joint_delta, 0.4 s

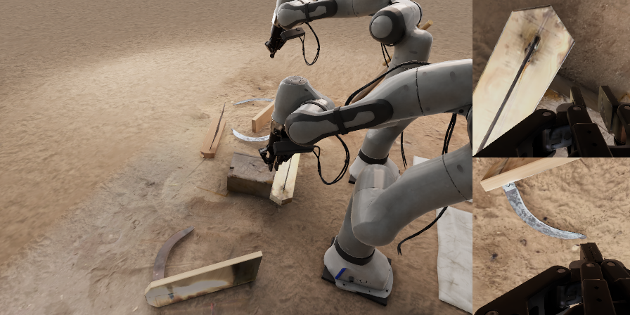R joints -46 2 24 -106 -3 122 8, 589 -499 381, 23 -12 -97, 46 89 0, 0. L joints 4 -41 -26 -160 -16 125 44, 328 135 241, 9 4 -100, 76 64 9, 18. Camera 110 861 943, 34 -67 -66, -89 -45 -1

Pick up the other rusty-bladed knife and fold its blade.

R500500500500500500500501 L579548510515535530459499
